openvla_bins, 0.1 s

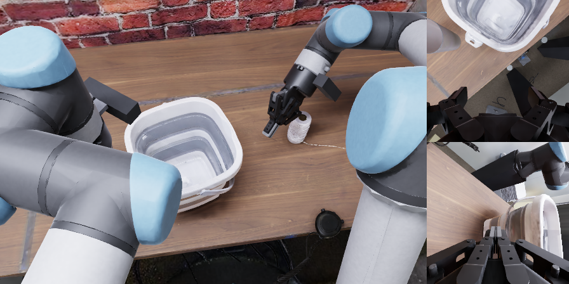R 135 -31 866, -53 84 12, -58 -25 -78, 1. L -178 62 618, 3 52 85, 84 45 -30, 85. Camera 875, 0 -55 -84

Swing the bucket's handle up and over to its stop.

118 124 137 106 145 131 0 128 128 128 128 128 128 255
